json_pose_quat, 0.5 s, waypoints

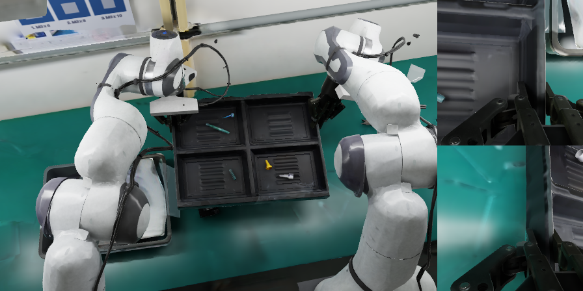R 525 -390 166, -44 37 -82, 1 92 40, 20. L 600 62 160, -29 5 -95, 7 100 3, 22. Camera 2 30 1260, 42 -8 -90, -18 -98 0
{"right": {"position": [0.525, -0.390, 0.166], "rotation": [0.223, 0.040, -0.953, -0.202], "gripper": 0.020}, "left": {"position": [0.600, 0.062, 0.160], "rotation": [0.149, -0.035, -0.988, -0.019], "gripper": 0.022}}

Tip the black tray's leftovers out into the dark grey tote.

{"right": {"position": [0.529, -0.296, 0.191], "rotation": [0.157, 0.007, -0.965, -0.208], "gripper": 0.000}, "left": {"position": [0.622, 0.152, 0.191], "rotation": [0.090, -0.070, -0.993, -0.018], "gripper": 0.000}}
